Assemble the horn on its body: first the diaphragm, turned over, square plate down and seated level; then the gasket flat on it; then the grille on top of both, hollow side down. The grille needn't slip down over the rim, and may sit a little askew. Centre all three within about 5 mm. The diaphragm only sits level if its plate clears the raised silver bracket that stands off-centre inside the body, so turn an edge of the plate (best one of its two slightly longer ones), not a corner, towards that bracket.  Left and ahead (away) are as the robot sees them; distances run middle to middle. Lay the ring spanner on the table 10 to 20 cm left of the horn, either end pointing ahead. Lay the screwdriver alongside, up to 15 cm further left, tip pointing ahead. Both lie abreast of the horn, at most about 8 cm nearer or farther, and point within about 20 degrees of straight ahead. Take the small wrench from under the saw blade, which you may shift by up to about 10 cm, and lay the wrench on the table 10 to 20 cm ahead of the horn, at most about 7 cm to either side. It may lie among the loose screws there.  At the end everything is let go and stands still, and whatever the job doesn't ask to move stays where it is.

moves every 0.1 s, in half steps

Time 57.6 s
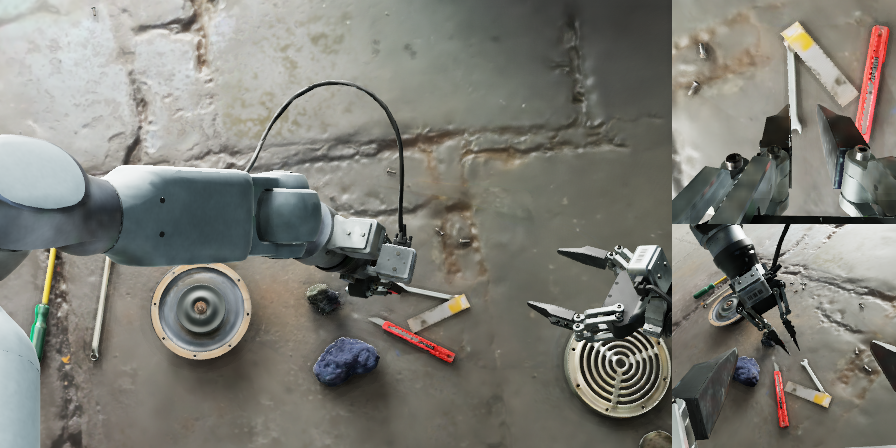C576 R559774297419546536554533578086e624692194 L526820302555582487476500403017e426689293

L516502502497496496500
L516502502498496498500
L518500501500496498500
L512500500e495516491
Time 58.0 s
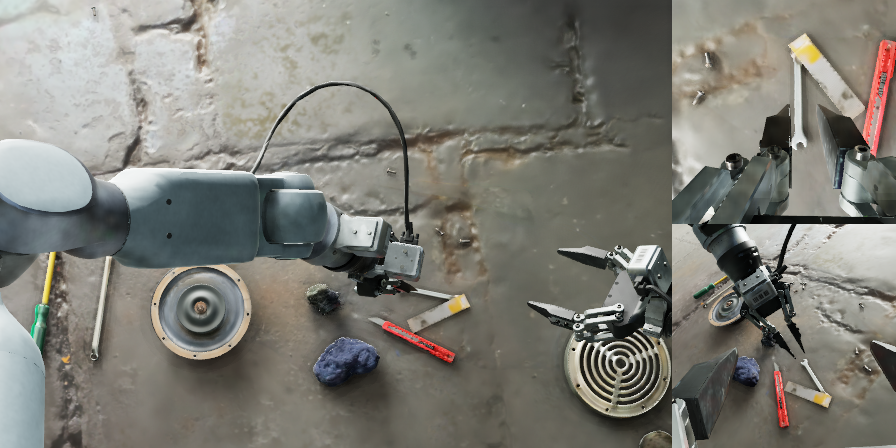C576 R559774297419546536554533578086e624692194 L529820303557581488478500402017e427691293

L504500497e491514491
hold
hold
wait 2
L504520499
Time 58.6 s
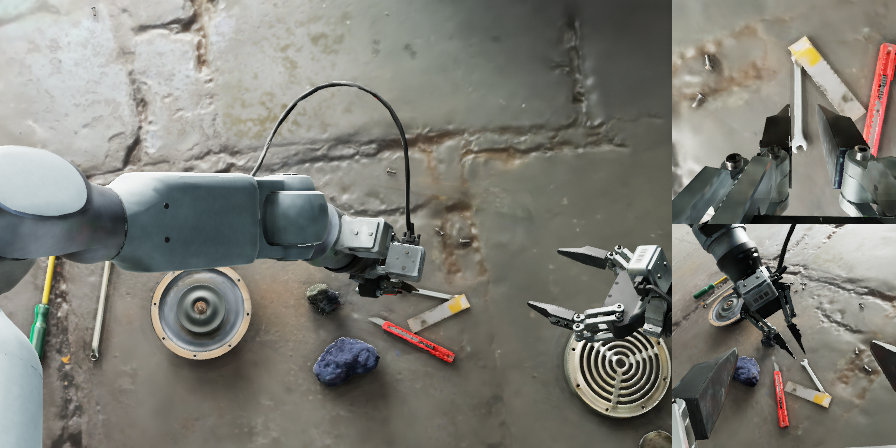C576 R559774297419546536554533578086e624692194 L529820303557581488479500402017e427693292

L506540499
L506552499
L502552502
L501542504
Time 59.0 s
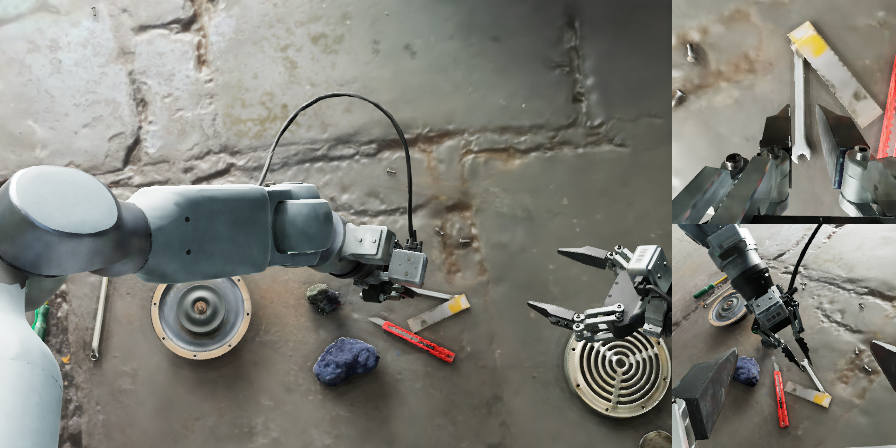C576 R559774297419546536554533578086e624692194 L531829302557581487479500402017e432699289

L499530504e508528483
L499520504e500522484
L501512504
L501506504500498500483
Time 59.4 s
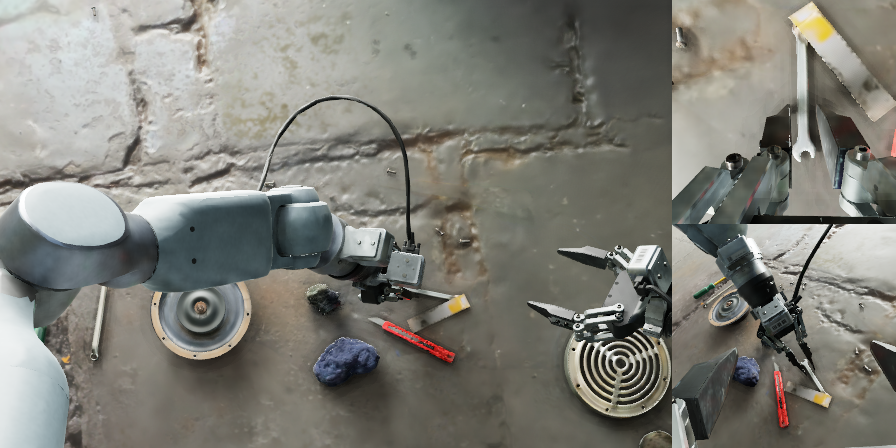C576 R559774297419546536554533578086e624692194 L530833302557581487479500402014e433703287

L502502502500498500483
L502500500500498500491
L502500500500500500495
L500500500500500500495
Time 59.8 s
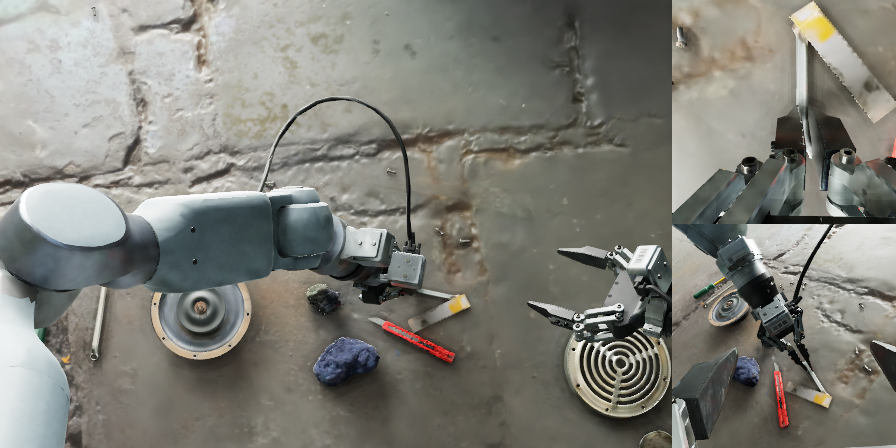C576 R559774297419546536554533578086e624692194 L530833302557581488479500402006e433702287

L500500502500500500495
L500492500501500510495
L498484500503500520495
L498476502506502525495
L498474502506502529495
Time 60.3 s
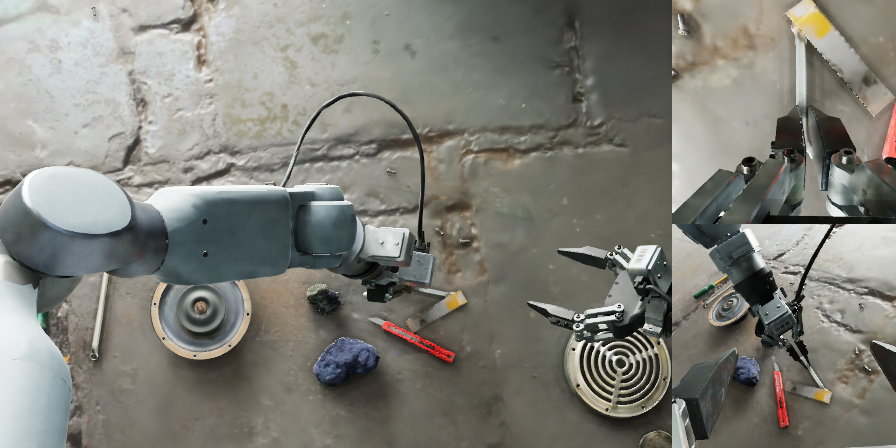C576 R559774297419546536554533578086e624692194 L528831303543590490480499402006e435698290

L496470501506502527495e518476516
L492468501506502525495e514480514
L476474503504500514495
L471476506
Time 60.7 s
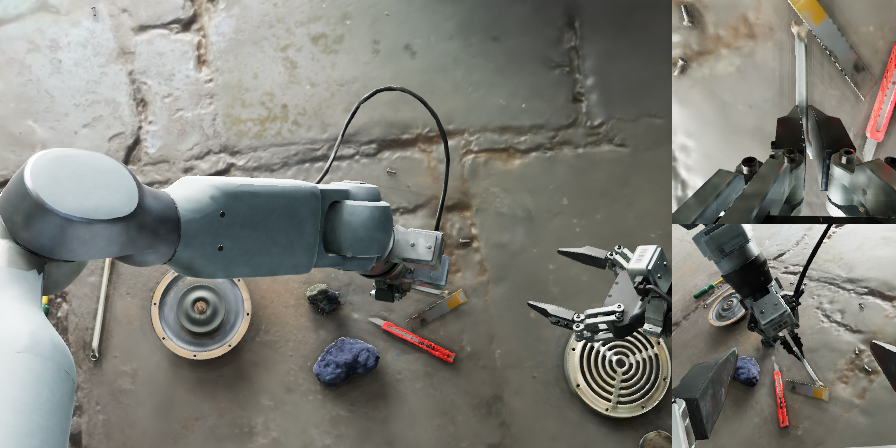C576 R559774297419546536554533578086e624692194 L525826303530595493480499402006e436694293

L471490508
L481456507
L484420502
L491438507
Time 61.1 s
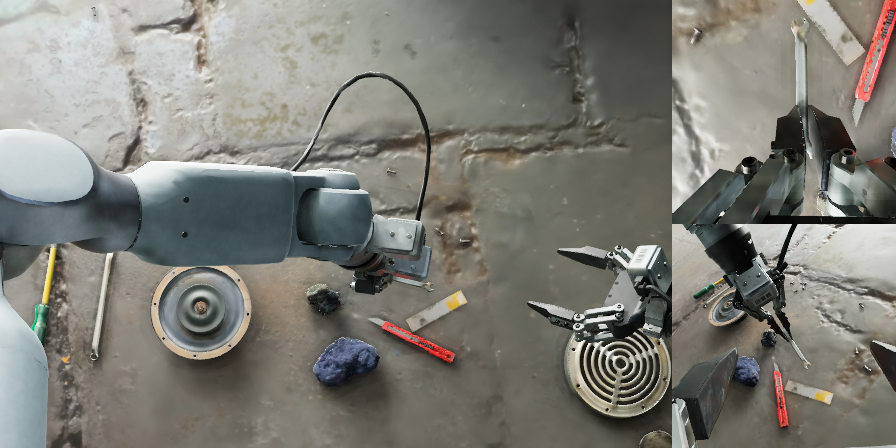C576 R559774297419546536554533578086e624692194 L520817305530595494481499402006e429688294

L504476501
L501498494
hold
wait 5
L473500512500494498495
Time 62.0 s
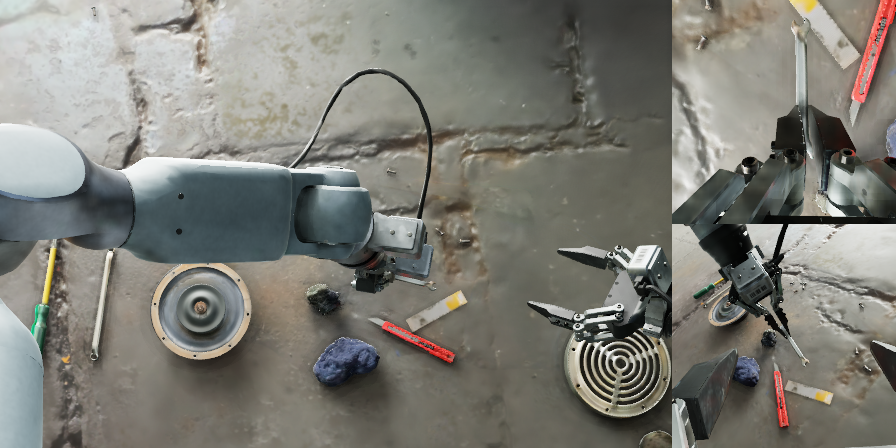C576 R559774297419546536554533578086e624692194 L519816304531595493481499402006e426687295

L447502524501488494495
L434502532501484492495
L439502523499484492495
L441500523501484492495e446486487
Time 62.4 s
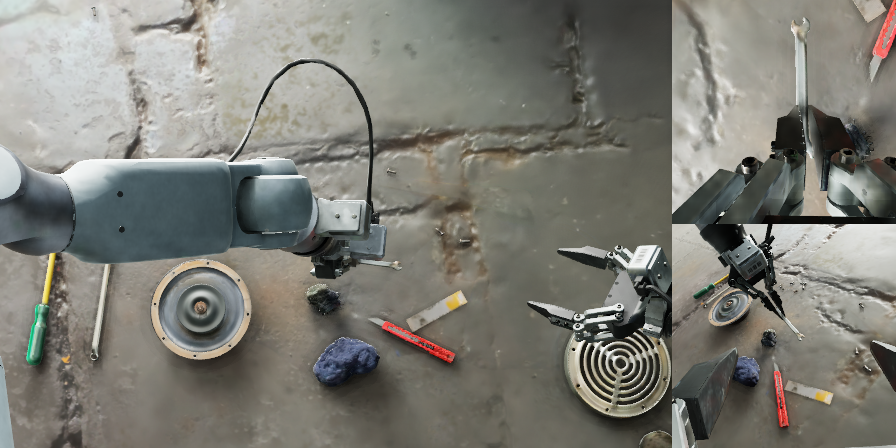C576 R559774297419546536554533578086e624692194 L506816311536593498492501400006e414685291

L441500523501484492495e447484485
L437502525501486492495
L437502527501486492495
L435504525501484494495
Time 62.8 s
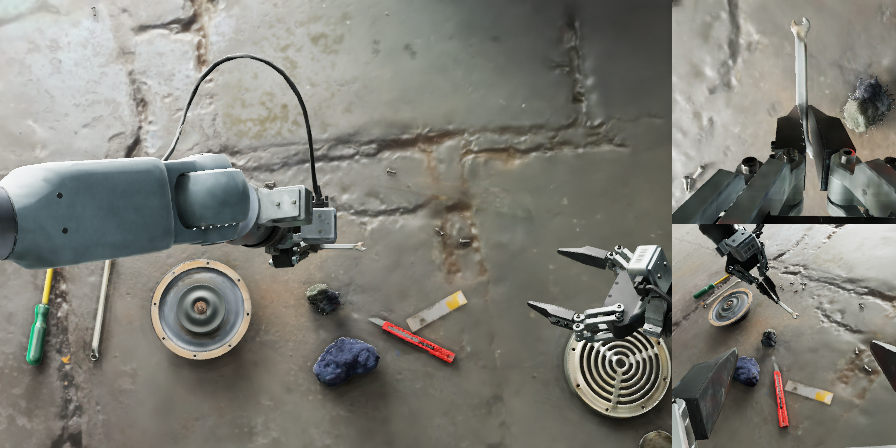C576 R559774297419546536554533578086e624692194 L493816316541591502503502400006e403683287

L437502527501484492495
L437502525501484492495
L433502528501484492495
L437502527501484492495
